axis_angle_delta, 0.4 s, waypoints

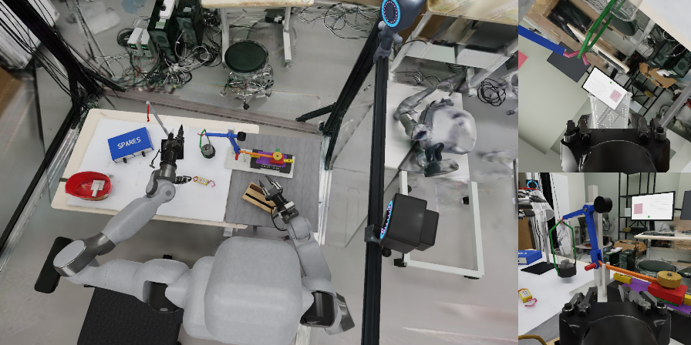R 477 -20 148, 77 60 -21, 61 -79 0, 34. L 616 376 290, 100 3 -4, -5 78 -62, 60. Camera 62 -32 1294, 36 2 -93, 10 -99 1

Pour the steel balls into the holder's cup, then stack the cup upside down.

right position: 0.0 0.0 0.0; rotation: 0.85 0.15 -0.50 0.1; gripper: 3.4
left position: -6.0 0.9 0.3; rotation: 0.90 -0.05 0.44 26.2; gripper: 1.9
